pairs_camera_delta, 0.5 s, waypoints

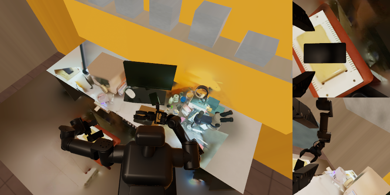R -106 138 1270, -99 -11 8, 10 -22 97, 100. L -542 372 1521, 1 53 85, 48 74 -47, 108. Camera 1334, -1 -53 -85

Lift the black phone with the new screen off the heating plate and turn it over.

R: position x=-1 y=+1 z=+1 rotation rx=+0.0 ry=+0.0 rz=-0.1 grip=+1 | L: position x=+5 y=+36 z=+41 rotation rx=-0.4 ry=+0.3 rz=+0.2 grip=-11
